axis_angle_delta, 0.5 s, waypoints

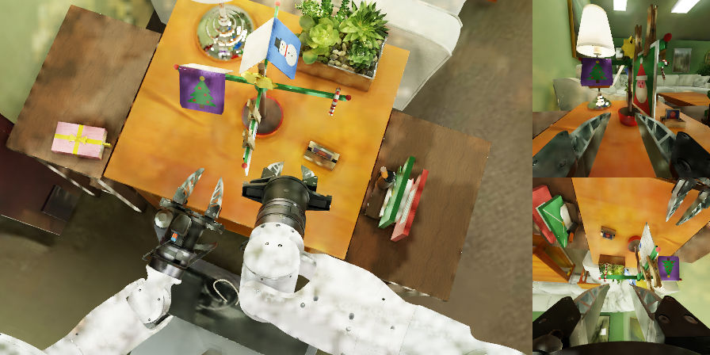R 468 -6 353, 70 14 -70, -21 98 -1, 40. L 425 159 122, 100 -3 7, -3 -100 0, 40. Camera 224 -60 1336, 20 9 -98, 39 -92 0

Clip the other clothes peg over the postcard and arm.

right position: -0.1 0.1 -0.2; rotation: 0.65 0.74 -0.20 0.9; gripper: 4.0
left position: -0.2 0.2 -0.5; rotation: 0.25 0.96 0.14 0.7; gripper: 4.0
